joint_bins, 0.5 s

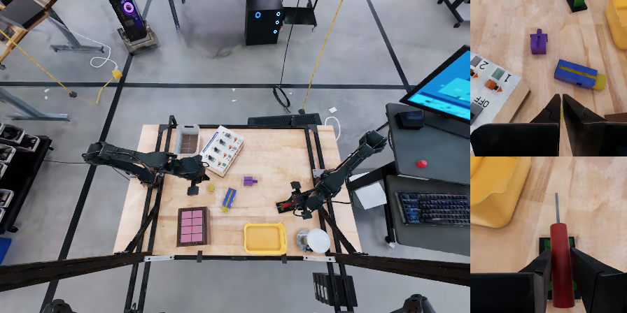R joints 45 52 18 -19 18 25, -122 -252 72, -16 62 -77, 97 24 0, 18. L joints -6 64 47 -32 -4 -3, -28 148 184, -1 -66 -75, -100 2 0, 0. Camera -296 20 1054, 40 0 -91, 1 -100 0

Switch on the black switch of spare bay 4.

128 123 135 116 128 128 14 128 128 128 128 128 128 0
